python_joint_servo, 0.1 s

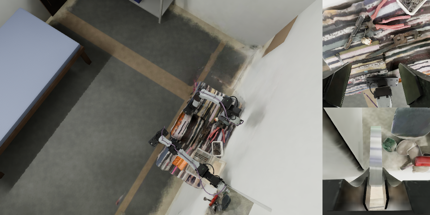R joints 8 125 126 -25 -4 -1, 616 -134 275, 90 19 -40, 20 -98 -1, 18. L joints 12 85 111 -87 6 10, 276 274 316, 49 -1 -87, 0 -100 1, 87. Camera 112 -297 1806, -17 16 -97, 68 73 0
right.servo_j([0.139, 2.180, 2.204, -0.433, -0.063, -0.015])
right.gripper.move(0.018)
left.servo_j([0.203, 1.483, 1.931, -1.514, 0.107, 0.175])
left.gripper.move(0.087)

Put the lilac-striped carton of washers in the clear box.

right.servo_j([0.136, 2.108, 2.135, -0.364, -0.070, -0.024])
right.gripper.move(0.000)
